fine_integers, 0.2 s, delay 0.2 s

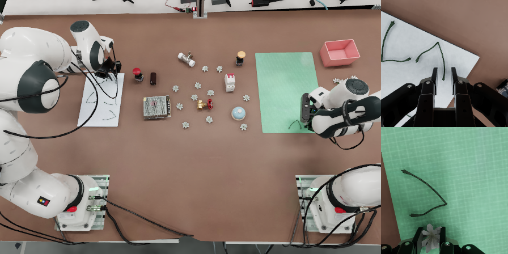R 307 -495 15, 0 0 -100, 98 -18 0, 25. L 561 444 35, 0 0 -100, 41 -91 0, 23. Camera -53 25 1032, 33 3 -94, 0 -100 -3
30741,-49475,1512,-24146,-20071,-15,2455,56099,44423,3541,30721,6531,-54,2269

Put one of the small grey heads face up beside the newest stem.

30639,-49392,1734,-24160,-20066,-24,647,56111,44423,3544,30732,6510,-55,2165
